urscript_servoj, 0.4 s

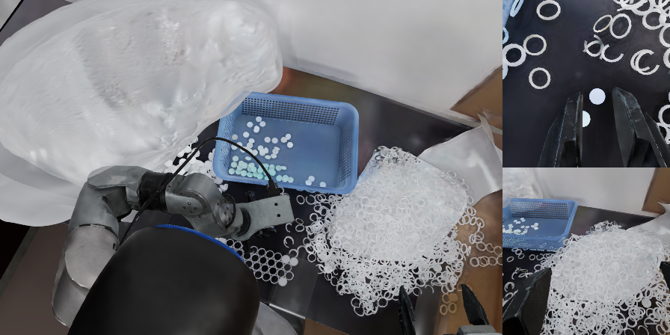R joints 18 -15 -71 -40 21 45 82, 163 -284 180, 89 35 -28, 36 -93 -1, 82. L joints -50 37 -62 -26 -88 60 42, 204 -26 16, 29 -46 -84, -85 -53 0, 19. Camera 62 -41 753, 31 11 -94, 35 -94 0
servoj([0.3183, -0.2601, -1.2422, -0.6903, 0.3588, 0.7914, 1.4296]) # right
rq_move(0) # right
servoj([-0.8674, 0.6382, -1.0798, -0.4542, -1.5290, 1.0418, 0.7378]) # left
rq_move(195) # left

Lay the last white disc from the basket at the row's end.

servoj([-0.9105, 0.6630, -1.0502, -0.4866, -1.6026, 1.0719, 0.7399]) # left
rq_move(197) # left
